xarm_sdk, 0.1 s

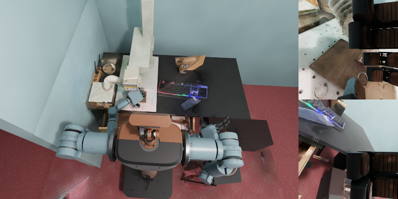R 268 -423 124, 78 -3 -63, 3 100 -1, 145, tips -79 -43 124, -126 -204 92, -101 -217 86, -14 -82 62, 5 -92 53. L 482 129 35, 36 43 -83, 86 -49 13, 15, tips -71 83 99, -70 110 106, -45 112 101, -12 83 61, 8 92 53. Camera -191 -10 1245, 48 3 -88, 5 -100 0
right.set_servo_cartesian([268.5, -423.3, 123.9, -179.3, 51.3, 178.8])
right.set_gripper_position(848)
right.move_thumb(-78.7, -42.7, 123.7)
right.move_index(-125.5, -204.0, 91.6)
right.move_middle(-100.6, -217.2, 86.0)
right.move_ring(-14.2, -81.7, 61.7)
right.move_little(5.4, -92.0, 52.7)
left.set_servo_cartesian([481.7, 128.9, 34.9, 171.4, -33.2, 65.0])
left.set_gripper_position(89)
left.move_thumb(-71.1, 82.9, 99.3)
left.move_index(-70.4, 110.4, 105.8)
left.move_middle(-44.7, 112.5, 100.8)
left.move_ring(-12.1, 82.6, 61.4)
left.move_little(8.3, 91.7, 53.3)

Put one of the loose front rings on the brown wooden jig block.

right.set_servo_cartesian([268.4, -423.4, 123.7, -179.3, 51.2, 178.8])
left.set_servo_cartesian([489.6, 130.6, 32.2, 170.6, -36.8, 66.0])
left.set_gripper_position(78)
left.move_thumb(-71.5, 82.7, 99.7)
left.move_index(-70.4, 110.5, 105.8)
left.move_middle(-44.6, 112.1, 100.6)
left.move_ring(-12.1, 82.8, 61.9)
left.move_little(8.3, 91.9, 53.7)
